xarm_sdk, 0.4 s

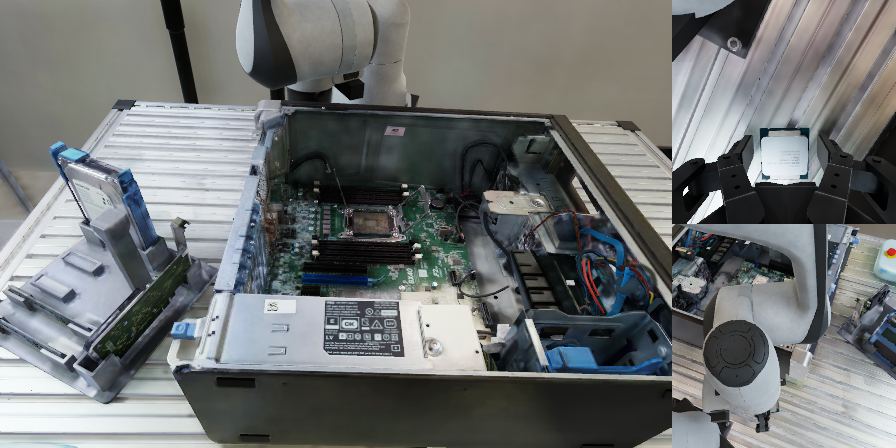R 172 -63 15, 0 1 -100, 68 74 0, 57. Camera 753 162 459, -69 -19 -70, -32 95 5
arm.set_servo_cartesian([171.7, -63.4, 14.7, 179.8, -0.4, 137.4])
arm.set_gripper_position(570)

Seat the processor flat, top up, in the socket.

arm.set_servo_cartesian([171.7, -63.6, 16.2, 179.7, 0.0, 137.4])
arm.set_gripper_position(36)
